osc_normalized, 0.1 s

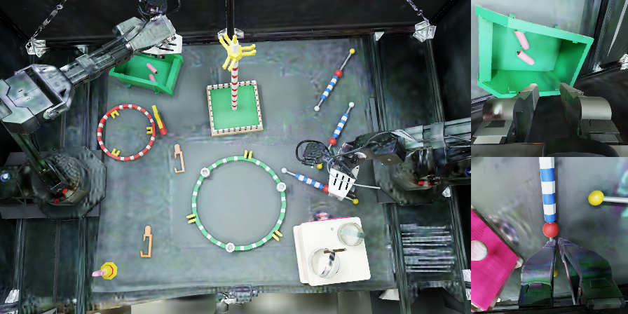R -36 -264 42, -25 8 -97, 86 -44 -26, 0. L 331 244 132, 27 40 -87, -1 91 42, 25. Camera -165 19 1052, 21 -1 -98, -4 -100 0

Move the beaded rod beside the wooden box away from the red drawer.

[0.013, 0.049, 0.011, -0.001, 0.000, -0.008, -0.26, 0.000, 0.000, 0.000, 0.000, 0.000, 0.000, 0.14]
